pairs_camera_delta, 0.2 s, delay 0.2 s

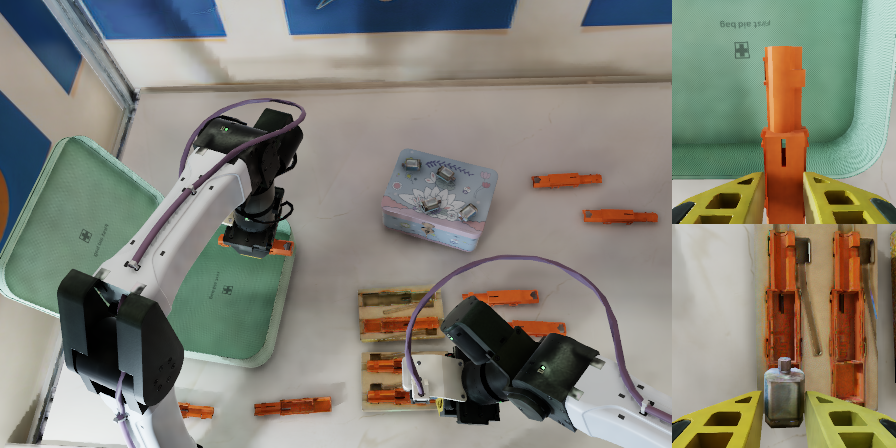R 154 242 752, -35 41 84, 1 -90 44, 19. L -124 24 817, -10 43 90, 18 -88 44, 18. Camera 856, -10 -45 -89

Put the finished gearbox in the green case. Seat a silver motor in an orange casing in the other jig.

R: position x=+3 y=+7 z=+16 rotation rx=+0.1 ry=+0.4 rz=-0.2 grip=-6 | L: position x=-14 y=-4 z=+9 rotation rx=+4.8 ry=+0.7 rz=-0.6 grip=-14
